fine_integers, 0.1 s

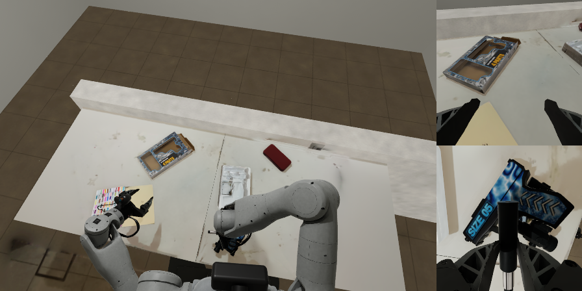R 234 30 80, 0 7 -100, -100 -4 0, 22. L 358 398 153, 74 -33 -59, -39 -92 2, 82. Camera 77 49 1173, 48 3 -88, 8 -100 1
23387,3032,8045,-22288,21461,714,2190,35830,39790,15260,25867,-5138,13063,8220

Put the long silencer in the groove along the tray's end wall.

23417,3052,8435,-22288,21476,719,0,35830,39790,15260,25867,-5138,13063,8220
